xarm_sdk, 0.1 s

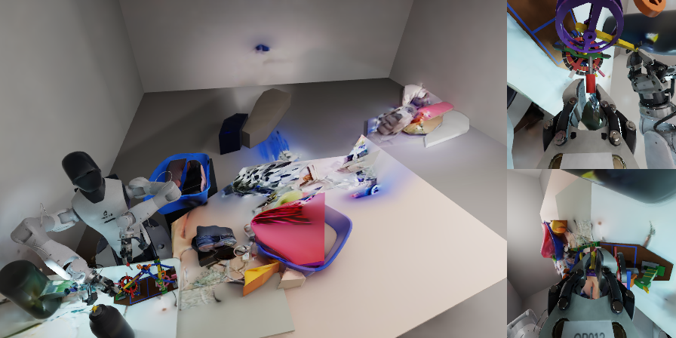R 568 -56 268, 55 54 -64, -25 -62 -74, 7. L 406 19 263, 63 -33 -70, 60 -36 71, 17. Camera 1532 217 1658, -66 42 -62, 53 85 0
right.set_servo_cartesian([567.8, -55.9, 267.6, -130.6, -11.8, -35.6])
right.set_gripper_position(47)
left.set_servo_cartesian([405.9, 19.0, 263.1, 134.7, -1.6, 60.8])
left.set_gripper_position(116)

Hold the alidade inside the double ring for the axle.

right.set_servo_cartesian([563.2, -49.7, 264.0, -130.6, -11.7, -35.5])
right.set_gripper_position(0)
left.set_servo_cartesian([405.9, 19.0, 263.1, 134.7, -1.5, 60.8])
left.set_gripper_position(0)
